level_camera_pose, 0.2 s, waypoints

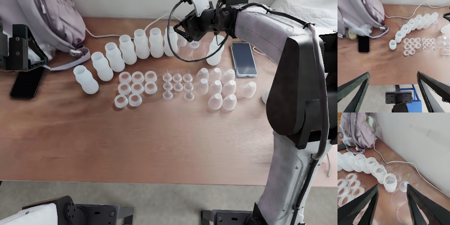R 42 415 514, -65 52 56, 64 -3 77, 58. L -279 260 233, 3 89 46, 100 -2 -2, 98. Camera 564, 0 90 43, 100 1 0
R511604378435552556564497577058 L430565308503589546600498498098

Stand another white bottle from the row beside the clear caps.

R502601381426547548551492586059
